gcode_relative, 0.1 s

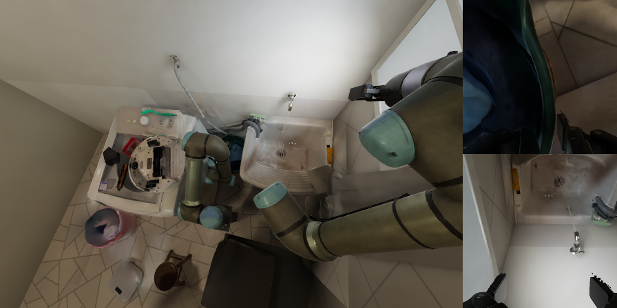R 405 -324 939, 53 -1 -85, 3 100 1, 87. L 411 312 -42, 15 2 -99, -87 47 -13, 25. Camera 51 -45 1375, 32 19 -93, 15 -98 -15

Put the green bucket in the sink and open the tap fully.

T2 G91 G1 X0.5 Y0.1 Z-0.7 A0.0 B0.0 C0.0 S24.3
